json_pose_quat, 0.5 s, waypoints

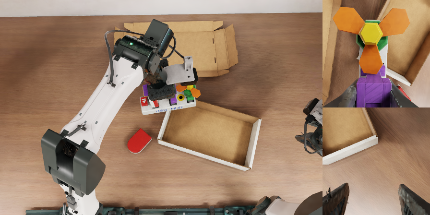R 229 -366 170, 33 37 -87, 73 -68 -1, 58. L 345 12 193, 4 -36 -93, -99 -14 1, 30. Camera 33 30 886, 35 1 -94, -1 -100 -1
{"right": {"position": [0.229, -0.366, 0.170], "rotation": [0.107, -0.887, -0.384, -0.233], "gripper": 0.058}, "left": {"position": [0.345, 0.012, 0.193], "rotation": [0.127, 0.742, -0.644, 0.136], "gripper": 0.030}}

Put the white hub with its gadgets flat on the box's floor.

{"right": {"rotation": [0.108, -0.887, -0.384, -0.232], "gripper": 0.057}, "left": {"position": [0.324, -0.080, 0.196], "rotation": [0.162, 0.603, -0.771, 0.126], "gripper": 0.000}}
